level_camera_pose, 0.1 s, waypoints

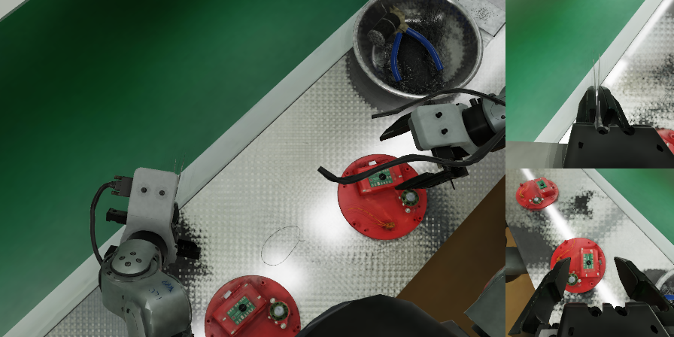R 190 660 234, -71 69 -14, -20 0 98, 65. L -111 678 175, 10 74 66, 98 2 -17, 6. Camera 729, 0 95 32, 100 0 0
R547665309429569486480500598065 L472669294510574566598502483006

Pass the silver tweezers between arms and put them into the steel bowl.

R544665309429568485478498597064 L476668294518575564596502472000
